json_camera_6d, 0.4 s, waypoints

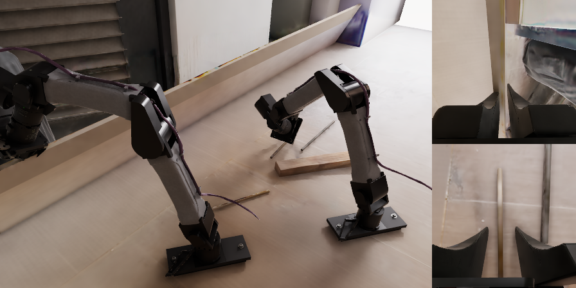R 277 -19 1305, 47 12 87, 81 33 -49, 44. L -459 38 819, -51 71 48, -69 -67 25, 10. Camera 746, 0 -82 -57
{"right": {"position": [0.277, -0.019, 1.305], "rotation": [0.351, -0.935, -0.058, 0.808, 0.333, -0.486], "gripper": 0.044}, "left": {"position": [-0.459, 0.038, 0.819], "rotation": [-0.507, 0.206, -0.837, -0.694, -0.674, 0.254], "gripper": 0.010}}

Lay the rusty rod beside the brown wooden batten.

{"right": {"position": [0.282, -0.044, 1.290], "rotation": [0.343, -0.937, -0.063, 0.800, 0.327, -0.503], "gripper": 0.044}, "left": {"position": [-0.449, 0.059, 0.820], "rotation": [-0.490, 0.226, -0.842, -0.685, -0.697, 0.212], "gripper": 0.000}}
